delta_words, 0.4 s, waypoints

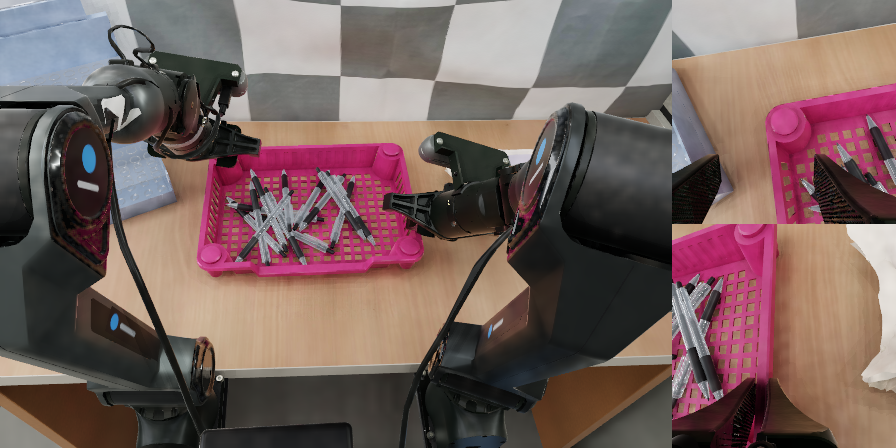R 123 537 434, -35 80 49, 93 37 6, 7. L -171 481 511, -5 83 56, 99 11 -8, 59. Camera 581, 2 78 62, 100 -2 0

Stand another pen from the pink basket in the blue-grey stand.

R left 1 down 3 near 3 tipnear 1 close 6 L right 90 up 7 near 64 tipnear 31 cw 19 tipleft 11 open 1
